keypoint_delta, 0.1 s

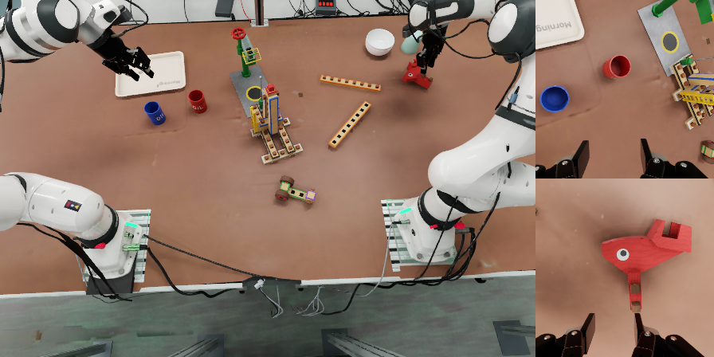R 618 913 857, 24 94 -24, 76 -2 65, 45. L -393 730 660, 36 93 3, 93 -36 -13, 57. Camera 1030, -1 92 39, 100 1 0

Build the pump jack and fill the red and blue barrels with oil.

R511517516508497498496500497 L500500500504498500496501501
